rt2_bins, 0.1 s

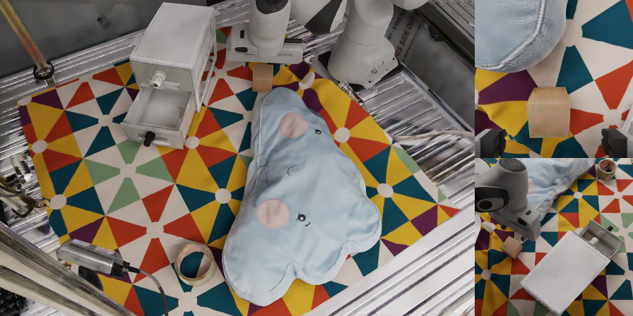R 289 -63 129, -14 -25 -96, 85 -52 1, 78. Camera 706 544 869, -25 -44 -87, -88 48 1

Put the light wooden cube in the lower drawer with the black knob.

0 124 127 123 128 127 128 1
